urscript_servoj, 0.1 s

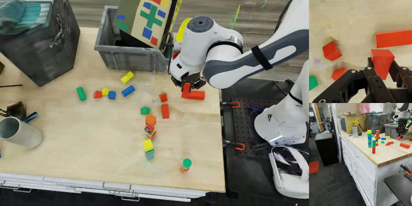R joints -11 -11 0 -150 0 138 -96, 409 -84 95, -2 -1 -100, -99 13 2, 29. Camera 508 364 824, 4 -45 -89, -100 -8 0
servoj([-0.1992, -0.1883, -0.0020, -2.6141, 0.0005, 2.4053, -1.6713])
rq_move(170)

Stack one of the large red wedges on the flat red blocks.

servoj([-0.2138, -0.2752, -0.0495, -2.7139, -0.0045, 2.4305, -1.8237])
rq_move(255)
